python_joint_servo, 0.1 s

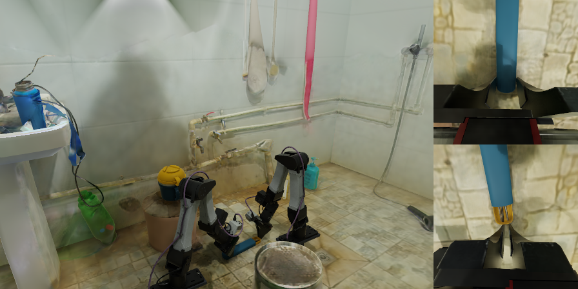R joints 9 96 21 -7 -34 -79, 176 -216 23, 1 57 -82, 100 -1 1, 9. L joints -59 112 33 27 15 18, 149 -8 24, 8 -65 -76, -99 -13 0, 48. Camera -817 584 958, 83 -45 -32, -48 -88 0
right.servo_j([0.153, 1.679, 0.359, -0.129, -0.597, -1.372])
right.gripper.move(0.009)
left.servo_j([-1.037, 1.952, 0.582, 0.467, 0.267, 0.313])
left.gripper.move(0.048)

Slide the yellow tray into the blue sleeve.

right.servo_j([0.330, 1.663, 0.310, 0.054, -0.556, -1.083])
left.gripper.move(0.003)
